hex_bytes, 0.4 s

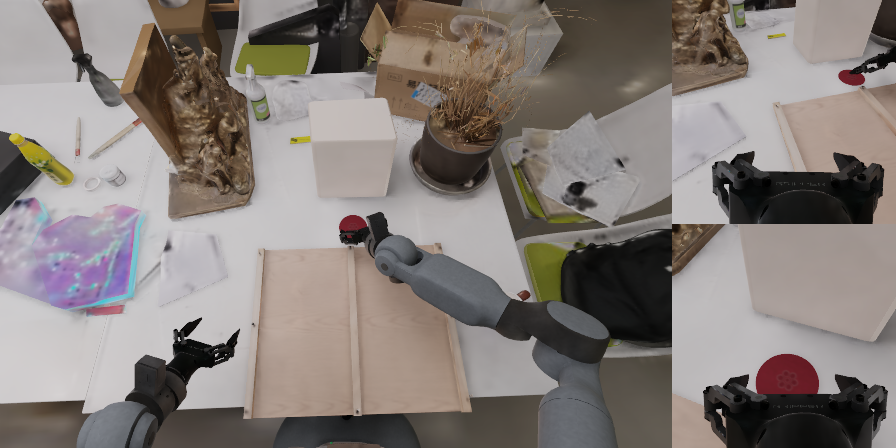R 48 953 494, -25 71 66, 93 0 36, 102. L -282 816 166, 21 66 72, 96 -2 -27, 96. Camera 1000, -1 89 46, 100 2 0

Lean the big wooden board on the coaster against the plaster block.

81490459882C8407CD0007ECA099958496797DB224
